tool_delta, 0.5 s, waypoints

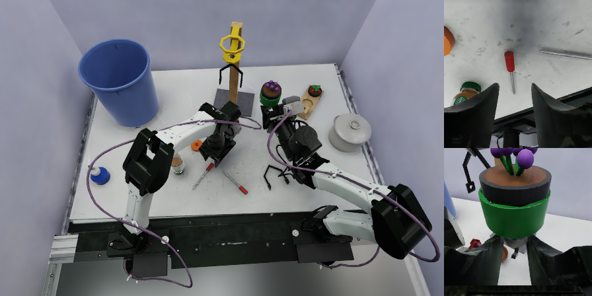R 144 690 518, -34 -13 93, 94 0 34, 31. L -40 893 423, 4 100 3, 79 -1 -61, 42. Camera 957, 0 88 47, 100 0 0

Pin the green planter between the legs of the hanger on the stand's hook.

R499499499501500500469 L497494528501499495499
